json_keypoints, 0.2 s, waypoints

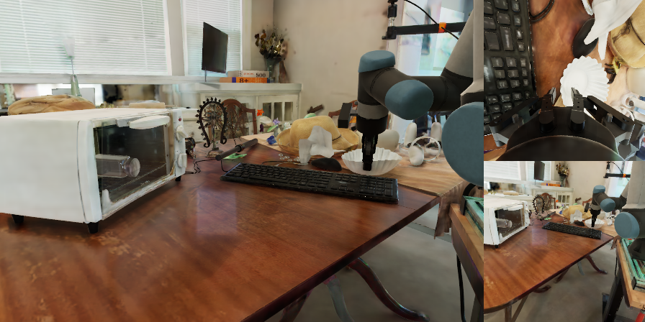R 308 -302 55, 1 -42 -91, 1 -91 42, 35. Camera 275 624 258, 41 -88 -23, -91 -42 0
{"arm": {"points": [307.0, -250.8, 164.2, 308.0, -276.7, 43.8, 308.4, -326.5, 67.1]}}

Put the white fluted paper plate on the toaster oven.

{"arm": {"points": [305.5, -251.6, 159.2, 306.2, -276.9, 38.7, 306.6, -326.9, 61.8]}}
